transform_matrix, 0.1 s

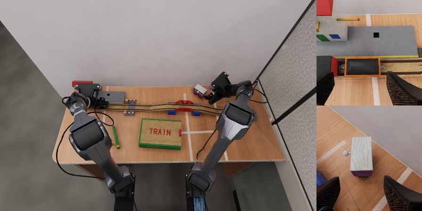R 439 -273 71, 45 47 -76, 72 -69 0, 60. L 375 317 90, 50 -3 -87, -6 -100 0, 71. Camera -130 13 921, 50 -1 -86, -2 -100 0
right matrix: 0.526 0.724 0.445 0.439 0.553 -0.689 0.468 -0.273 0.646 0.000 -0.764 0.071; gripper: 0.060
left matrix: 0.867 -0.056 0.496 0.375 -0.048 -0.998 -0.029 0.317 0.496 0.002 -0.868 0.090; gripper: 0.071

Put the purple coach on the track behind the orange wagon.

right matrix: 0.523 0.728 0.443 0.455 0.560 -0.686 0.464 -0.255 0.642 0.005 -0.767 0.043
left matrix: 0.868 -0.056 0.494 0.375 -0.047 -0.998 -0.030 0.317 0.495 0.003 -0.869 0.090; gripper: 0.072
